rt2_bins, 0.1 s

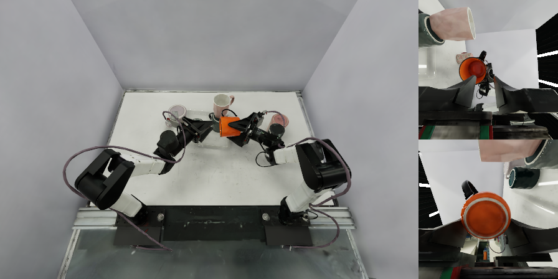R 332 -82 193, 50 86 0, 0 0 -100, 83. L 330 14 234, 74 -67 7, -11 -2 99, 44. Camera -112 12 858, 51 0 -86, 0 -100 0

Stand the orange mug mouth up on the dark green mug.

0 128 128 128 128 128 128 61 128 128 128 128 128 128 117
